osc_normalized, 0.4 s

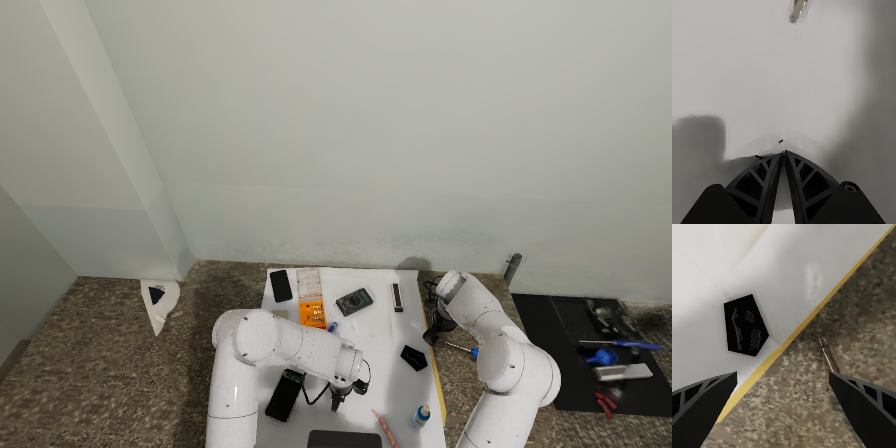R 475 -301 134, 1 0 -100, 71 -70 1, 79. L 310 9 14, -1 0 -100, -98 21 1, 12. Camera -75 16 1179, 70 3 -71, 6 -100 2

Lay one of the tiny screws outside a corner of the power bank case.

[0.000, 0.000, 0.000, 0.000, 0.000, 0.000, -0.99, -0.004, 0.007, -0.001, 0.002, 0.003, 0.005, 1.00]
